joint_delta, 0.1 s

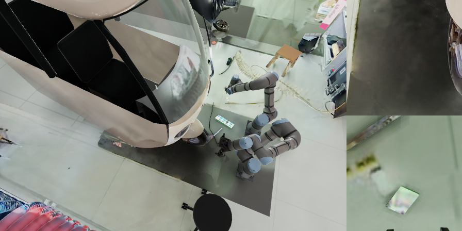R joints -126 -122 -113 -35 90 -116, 371 -677 86, 1 0 -100, 99 -17 1, 40. L joints -44 -53 -111 -86 70 41, 369 311 563, 47 1 -88, 2 -100 1, 87. Camera 517 887 1934, 19 -46 -87, -93 -37 0

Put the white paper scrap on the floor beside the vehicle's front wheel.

R504482476541499726499
